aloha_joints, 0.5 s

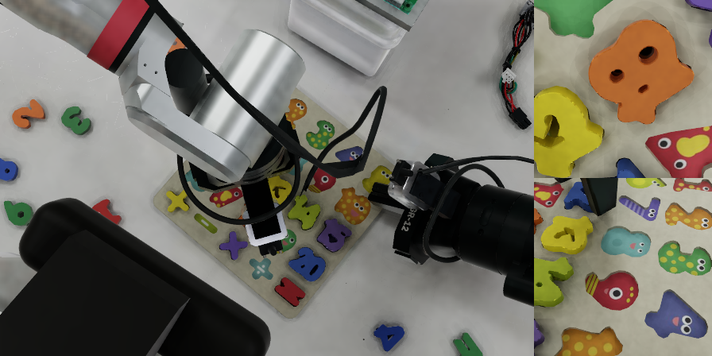R joints -49 -45 49 -62 59 -59 -17, 327 -96 29, -11 81 -57, 99 13 0, 0. L joints -79 39 -87 -99 -120 -69 -46, 272 65 26, 0 0 -100, -75 66 0, 44. Camera 148 -45 826, 15 10 -98, 54 -84 0
[-1.387, 0.679, -1.514, -1.722, -2.099, -1.196, -0.797, 0.51, -0.850, -0.777, 0.856, -1.087, 1.022, -1.034, -0.296, 0.00]

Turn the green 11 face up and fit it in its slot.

[-1.462, 0.800, -1.434, -1.874, -1.908, -1.263, -0.867, 0.50, -0.958, -1.056, 0.971, -1.475, 1.135, -1.050, 0.180, 0.47]
